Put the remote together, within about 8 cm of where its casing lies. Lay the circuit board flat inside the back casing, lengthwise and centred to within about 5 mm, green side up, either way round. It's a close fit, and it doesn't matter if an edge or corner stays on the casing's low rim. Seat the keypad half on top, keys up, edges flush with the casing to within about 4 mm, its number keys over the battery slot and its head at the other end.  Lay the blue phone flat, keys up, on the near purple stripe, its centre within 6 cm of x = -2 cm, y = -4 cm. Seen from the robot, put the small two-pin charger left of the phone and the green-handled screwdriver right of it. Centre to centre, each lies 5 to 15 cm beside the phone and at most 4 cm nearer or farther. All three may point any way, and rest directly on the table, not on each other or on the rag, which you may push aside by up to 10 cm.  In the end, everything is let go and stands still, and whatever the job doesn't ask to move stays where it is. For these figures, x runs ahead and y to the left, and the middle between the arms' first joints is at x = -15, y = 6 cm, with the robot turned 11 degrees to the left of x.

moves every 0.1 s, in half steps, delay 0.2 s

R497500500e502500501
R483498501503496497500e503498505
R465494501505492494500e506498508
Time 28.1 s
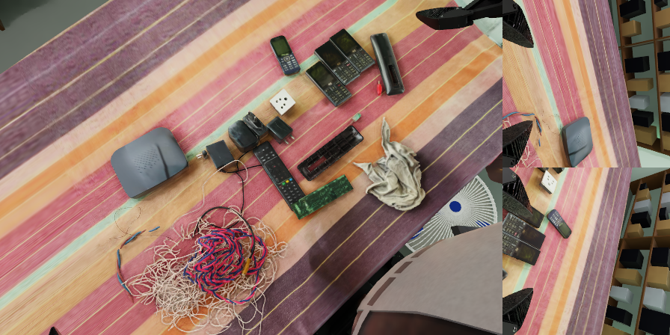C575 R582636375427557538546499589093e621630276 L415639225473560575594502533093e509626161

R448492500507490492500e510496513
R434494496508486491500e513494516
R420498489509482487500e516494519
R409500480509480487500e519492521
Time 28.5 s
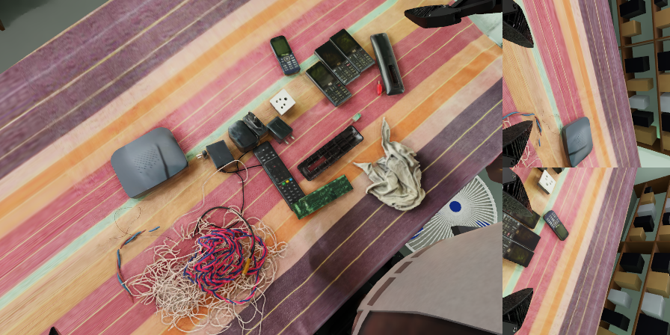C575 R574634376428559536541494591093e623629278 L415639225473560575594502533093e509626161

R400506466512478486500e520490520
R396514452512476484500e521490521
R395524435510472482500e522488524
R399530424510472482500e524486524
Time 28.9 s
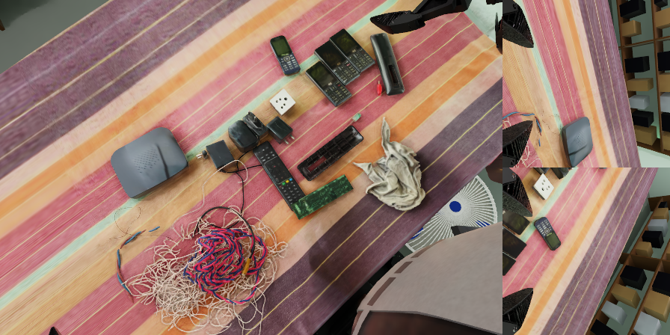C575 R555635372429563532528484595093e626627282 L415639225473560575594502533093e509626161

R407542409510472482500e526486522
R417552394510470482500e527484521
R432562380506470481500e528482519
R448568371506470481500e527482521
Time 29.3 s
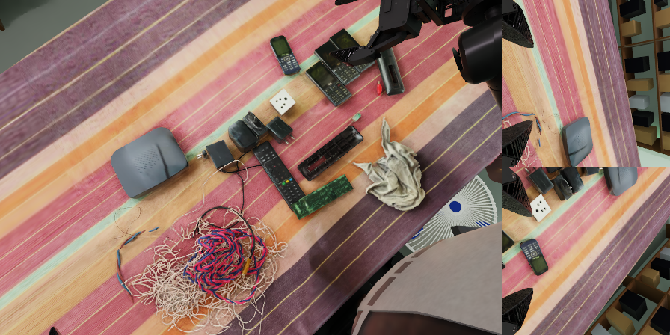C575 R536642356433570524507473596093e631624287 L415639225473560575594502533093e509626161

R466570368506470481500e528480516
R487574362503472481500e529480515
R504574364500472482500e529478515
R521572365499474483500e529478512
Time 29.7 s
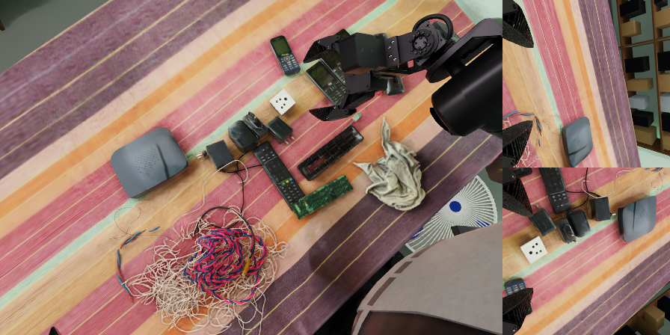C575 R527655331439577515484470594093e637621291 L415639225473560575594502533093e509626161

R533566376499478483500e529478512
R544562379496478483500e525480511
R548550396499480486500e523480510
R553544408498484487500e522482508
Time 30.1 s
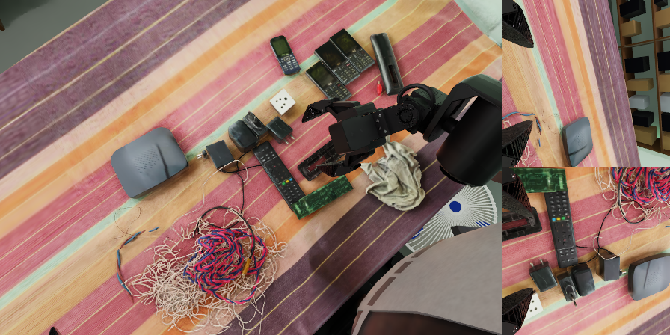C575 R531669306447584505465473590093e643616293 L415639225473560575594502533093e509626161

R549536421496488489500e518484507
R544528437498490490500e513488506
R532518454498492493500e507492504
R519508474498496496500e504496501
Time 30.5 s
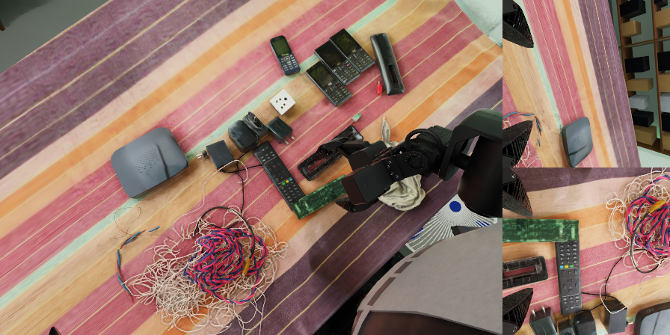C575 R541678289454589499455477586093e647613295 L415639225473560575594502533093e509626161

R508502491e502498501
hold
hold
hold
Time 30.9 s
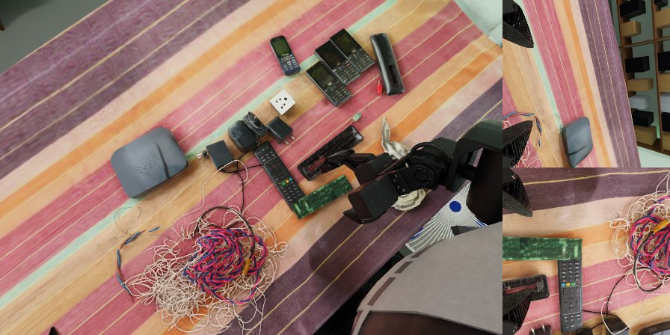C575 R544679284456590497452479585093e648612295 L415639225473560575594502533093e509626161

hold
R497510500495500496463
R494518500490498494463
R490518505490500494468
R491516508493502496483
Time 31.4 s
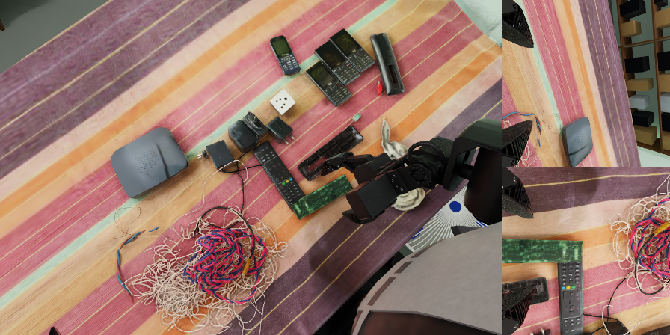C575 R544681283458591494451483585080e647612296 L415639225473560575594502533093e509626161

R492514503493500496500
R495514503491500495500
R492512506493500496500
R495506506
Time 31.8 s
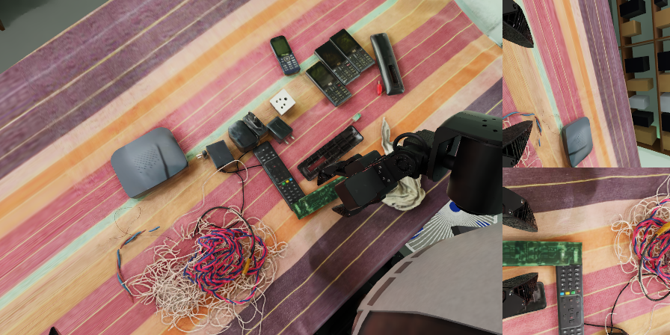C575 R543684283462592488450491586056e645614296 L415639225473560575594502533093e509626161

R496506505e496508489
R497508500e499508486
R501512498
R502510501
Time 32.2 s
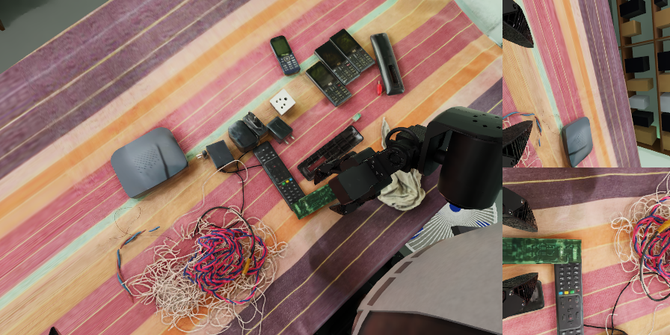C575 R542686284463592486449493586056e643615296 L415639225473560575594502533093e509626161

R500510503
R499510502
R499510502
R499510502
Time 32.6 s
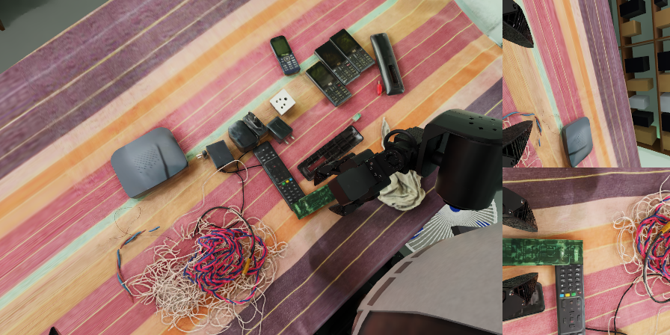C575 R542688284463592486449493586056e644615295 L415639225473560575594502533093e509626161

R500510500
R500510500
R500510500
R502510501
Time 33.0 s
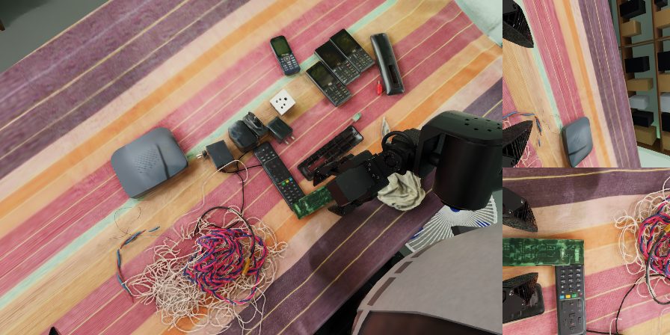C575 R542689284463592486449493586056e644615294 L415639225473560575594502533093e509626161

R500506500
hold
hold
hold
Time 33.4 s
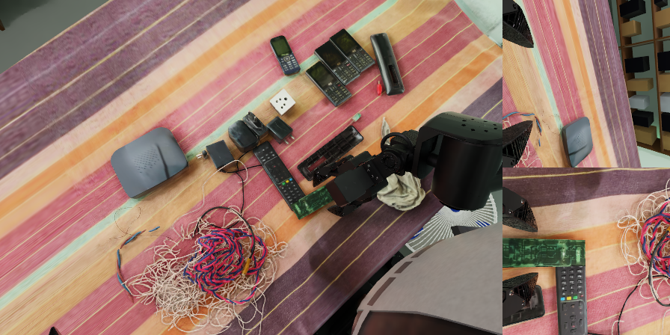C575 R542691284463592485450493586056e644615294 L415639225473560575594502533093e509626161

hold
R500500503500500500472
R500500503500500500472
R500500500500500500478
R501502498500500500489
R501502498500500500489
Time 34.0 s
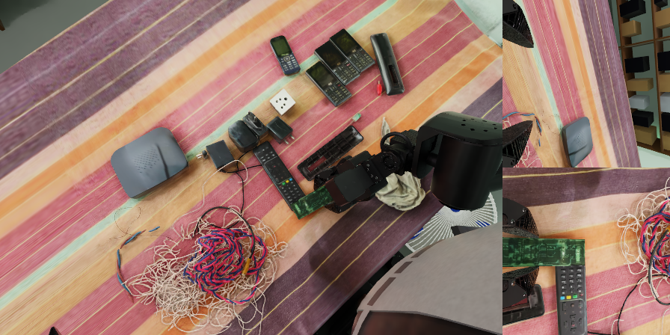C575 R542691284463592486450493586039e644616294 L415639225473560575594502533093e509626161

R501502498500500500489
R501490498
R501476498
R498468499
R497468500
R500468500
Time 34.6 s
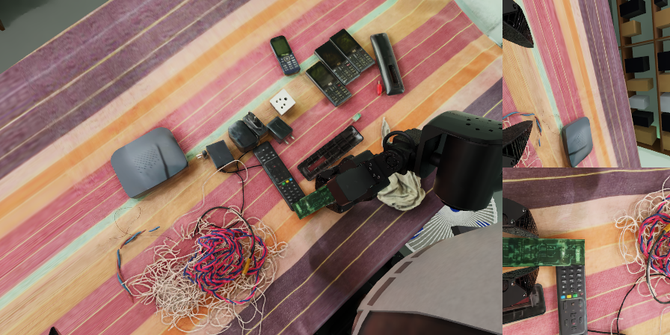C575 R542688284463592486450493586039e644615294 L415639225473560575594502533093e509626161

R498472499
R497484500
R498494499
hold
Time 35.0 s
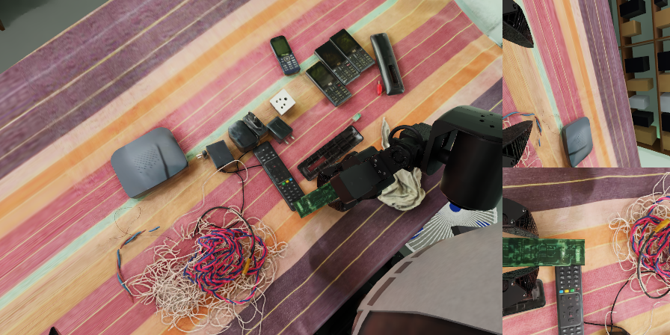C575 R542683284463592486450493586039e643615296 L415639225473560575594502533093e509626161

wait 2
R499498510e497500503
R496498536498494499490e503498503
R500498571497488497490e507494501
R514496600498488496490e513490500
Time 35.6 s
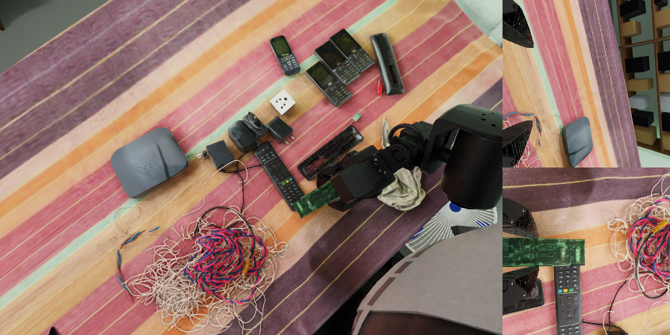C575 R542682286463591483447494585039e644614297 L415639225473560575594502533093e509626161

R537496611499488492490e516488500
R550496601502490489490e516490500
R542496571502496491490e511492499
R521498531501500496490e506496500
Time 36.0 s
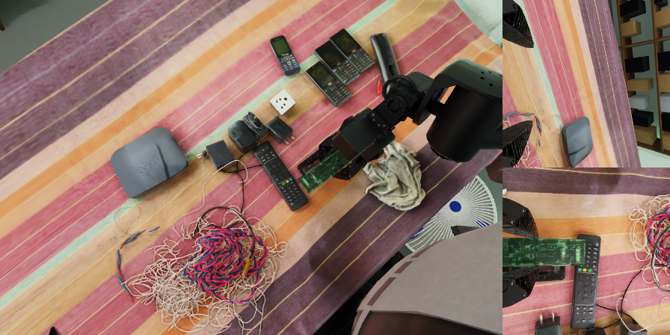C575 R546681302469592478438498579039e645613297 L415639225473560575594502533093e509626161

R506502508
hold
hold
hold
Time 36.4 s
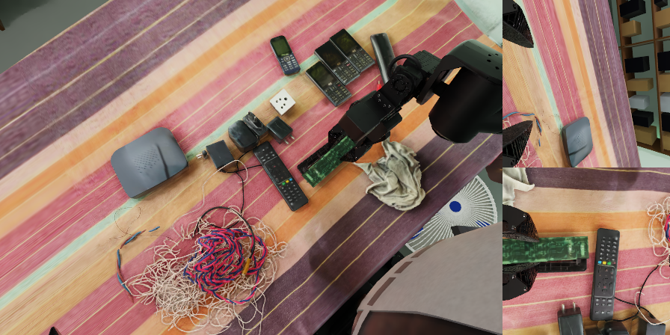C575 R550680308472594478437499578028e646612297 L415639225473560575594502533093e509626161

hold
R498506496499498502526
R495512493499496502526
R497514492499496502519
R494512492499498502507
R494512492497498500500
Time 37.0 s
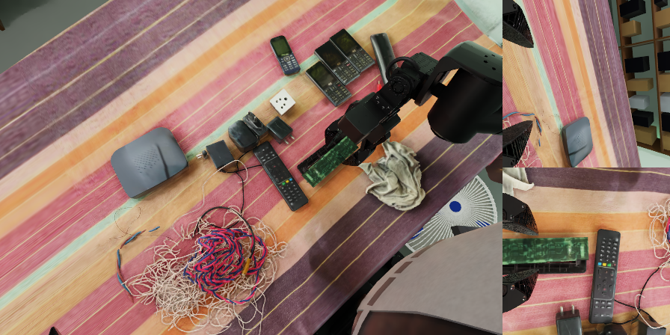C575 R550682307472593477436499577049e646612297 L415639225473560575594502533093e509626161

R494510492
R495508493
R495508493500498503500
R495508496
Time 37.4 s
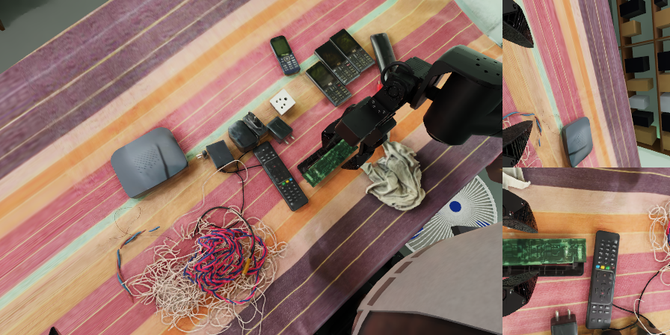C575 R549684306472593476435500576053e645613296 L415639225473560575594502533093e509626161

R500508494498498499500
R497508495
R497508497
R498508499
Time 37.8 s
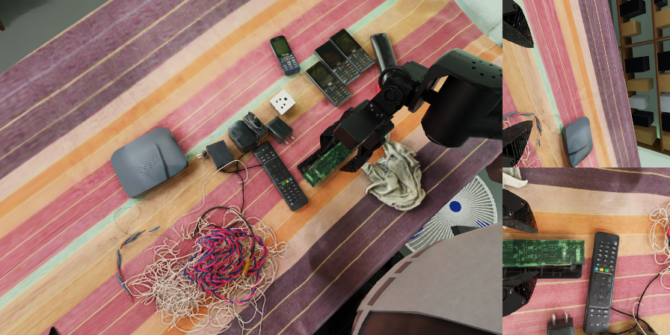C575 R548686305472593475434500575053e645613296 L415639225473560575594502533093e509626161

R499508502
R498508499
R498508499
R498510499
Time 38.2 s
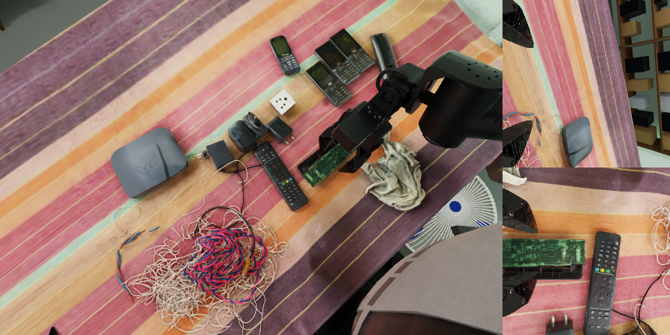C575 R548688305472593475434500575053e645614296 L415639225473560575594502533093e509626161

R498508499
R500504497
hold
hold
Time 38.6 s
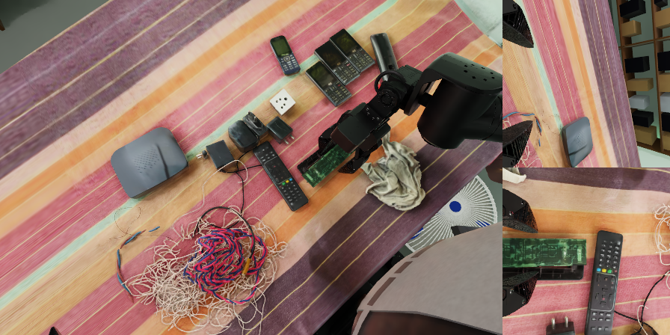C575 R548689305472593476434500575053e644614295 L415639225473560575594502533093e509626161

hold
R498500499499500502474
R500500500499500502474
R500500503502500501481
R503502500500500500489
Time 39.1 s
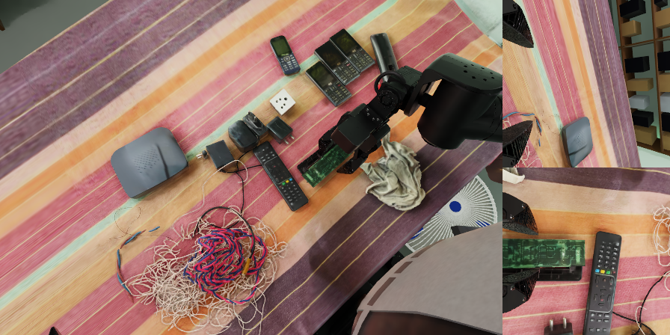C575 R548689305472593475433500575043e645614295 L415639225473560575594502533093e509626161

R503502500500500500489
R503500500500500500489
R502492501
R502486501
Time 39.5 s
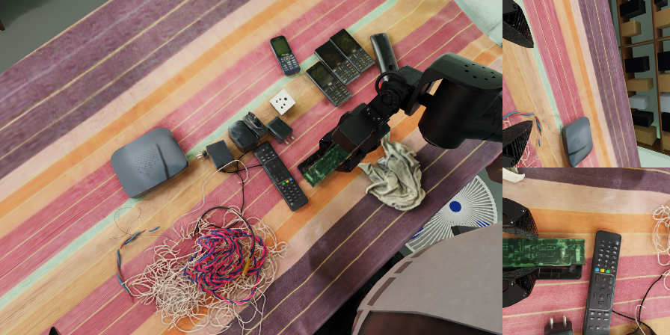C575 R548689305471593475433499575039e645614295 L415639225473560575594502533093e509626161

R500488500
R500494503
hold
hold
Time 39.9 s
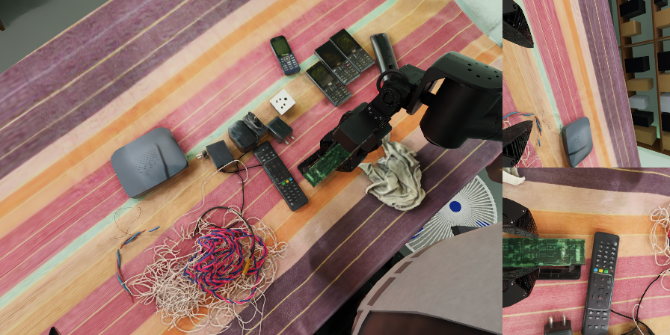C575 R548688305471593475433499575039e645614295 L415639225473560575594502533093e509626161

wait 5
R499498504
R499500510500502500490
R501500514501504498490
R501500514
R500500513500504500490
R500500513
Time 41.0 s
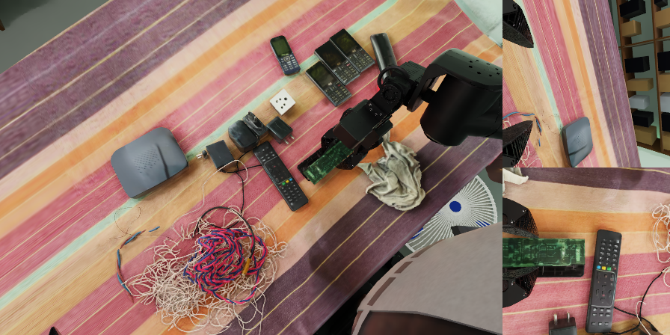C575 R548687306472593475434500575039e645614296 L415639225473560575594502533093e509626161

R498500511
R498502511501504498490
R498500511
R498500509
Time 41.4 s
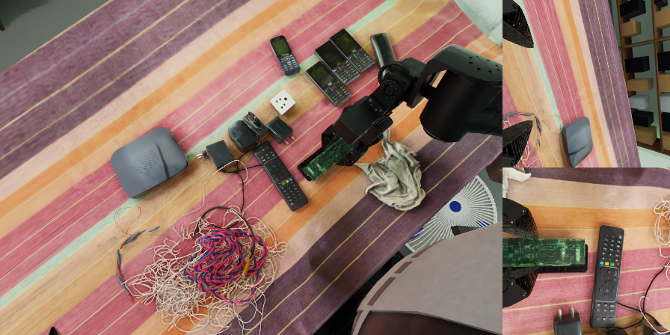C575 R549687308472593476436500577039e645614296 L415639225473560575594502533093e509626161

R501502508500502500490
R499504507
R499508504
R497508500
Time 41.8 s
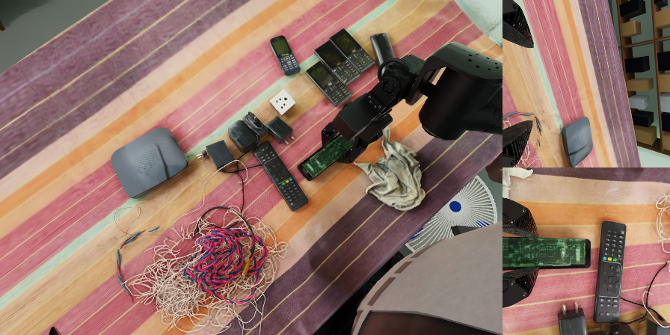C575 R549687310472593477437500578039e644614296 L415639225473560575594502533093e509626161

R497506500
hold
hold
hold
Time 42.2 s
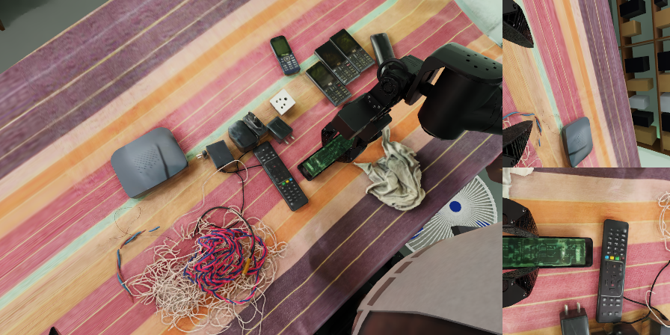C575 R549688311472593477437500578039e644614296 L415639225473560575594502533093e509626161

hold
hold
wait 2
R500500500500500500522
R500500500500500500522
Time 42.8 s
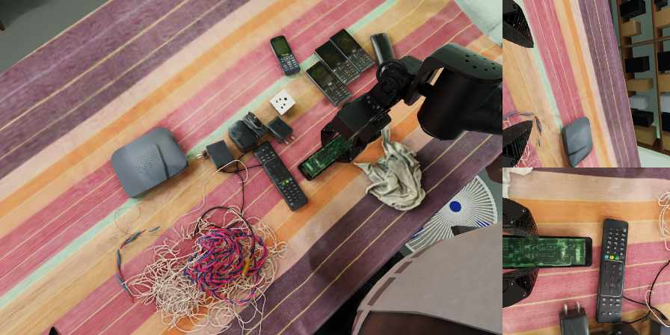C575 R548689311471593477437500578039e644614296 L415639225473560575594502533093e509626161

R500500500500500500518
R500500500500500500507
hold
hold
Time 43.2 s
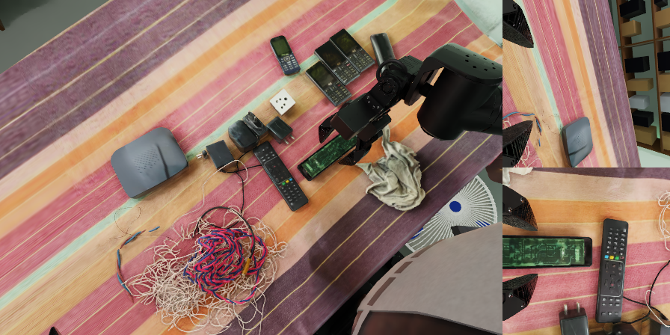C575 R548689311471593477437500578060e644614296 L415639225473560575594502533093e509626161

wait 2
R500488500
R500476500
R500468503
R502468504
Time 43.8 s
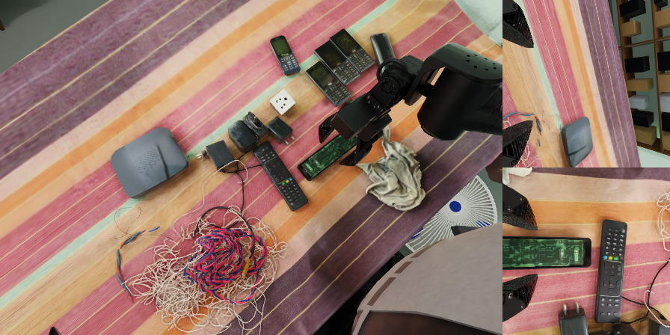C575 R548687310471593477437500578060e644614296 L415639225473560575594502533093e509626161

R502468504
R500480506
R500492506
R502498504
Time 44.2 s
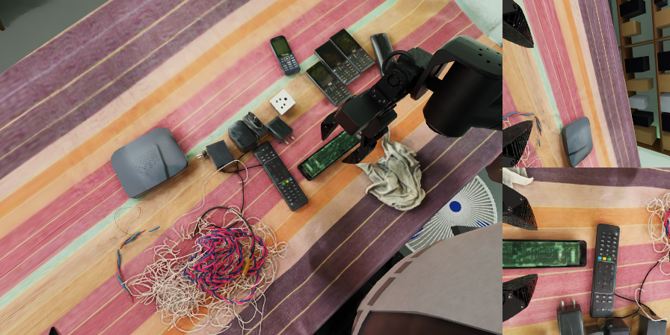C575 R548682310471593476437501578060e645613298 L415639225473560575594502533093e509626161

R502498504
R502498504
R502498504
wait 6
R495502496499498502500e498502499
R479504485499490504500e488506505
R455508469495480506500e470512514
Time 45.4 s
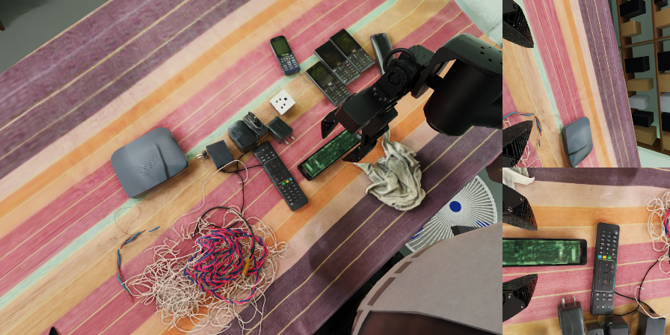C575 R548681310471593477437500578060e644613298 L415639225473560575594502533093e509626161

R434512451492470509500e452518522
R422512441491460511500e437518530
R414510431492452512500e423516537
R414506428495446512500e412510543
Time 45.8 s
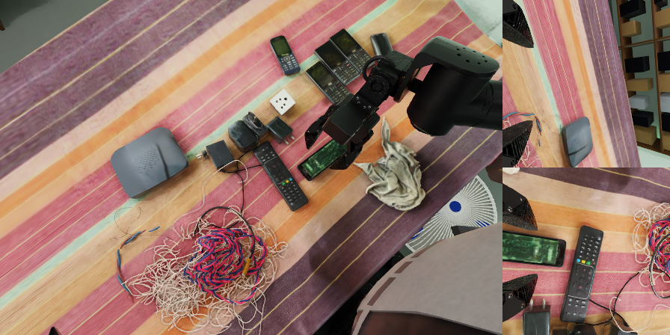C575 R538682303471590468424499565060e637615301 L415639225473560575594502533093e509626161

R421504426496440510500e404500550
R433504434499436510500e399490553
R449504448503434508500e396478553
R468506467507436504500e397466552
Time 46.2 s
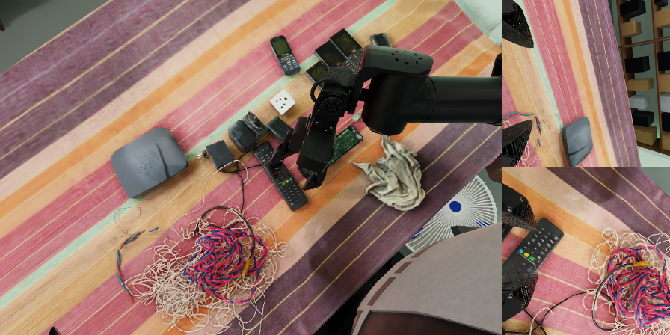C575 R522683288479587455405493529060e620616310 L415639225473560575594502533093e509626161

R481506489510438501500e399456550
R491506513513442498500e405446545
R500504537517448496500e415442540
R505500552518456494500e429440534
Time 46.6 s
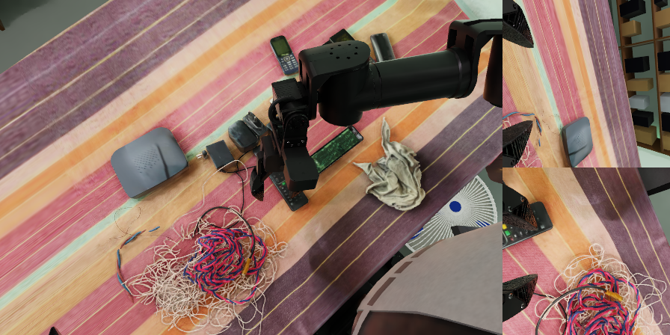C575 R516684282499588453402489482060e600609320 L415639225473560575594502533093e509626161

R510498559517464493500e440442527
R510496559515472495500e453450520
R508494549512480495500e467462514
R505496528508488497500e479478506
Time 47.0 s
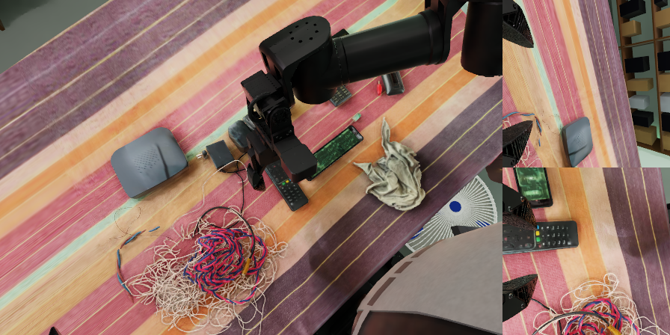C575 R517683292514593465412496452060e586598327 L415639225473560575594502533093e509626161

R502500510e490490502
hold
hold
hold
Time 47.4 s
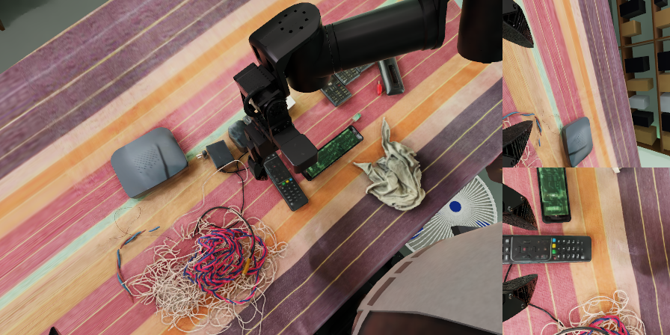C575 R518683297518594472416500446060e582593329 L415639225473560575594502533093e509626161

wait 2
R503508500
R503514503
R506518505
R506516502
